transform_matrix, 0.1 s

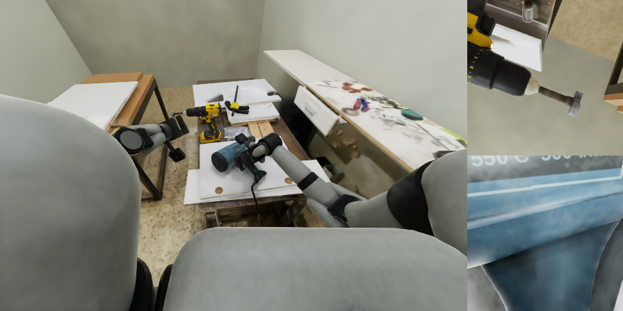R 540 2 58, 43 29 -86, 61 -79 4, 89. L 540 290 238, 85 -1 -53, -22 91 -36, 90. Base. Camera 66 59 604, 68 -1 -73, 0 -100 1
right matrix: 0.665 0.611 0.429 0.540 0.539 -0.790 0.290 0.002 0.517 0.038 -0.855 0.058; gripper: 0.089
left matrix: -0.486 -0.216 0.847 0.540 -0.421 0.907 -0.010 0.290 -0.766 -0.361 -0.532 0.238; gripper: 0.090
base: 0.000 0.000 0.000

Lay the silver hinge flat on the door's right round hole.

right matrix: 0.662 0.617 0.425 0.534 0.549 -0.786 0.285 0.001 0.509 0.045 -0.859 0.065; gripper: 0.090
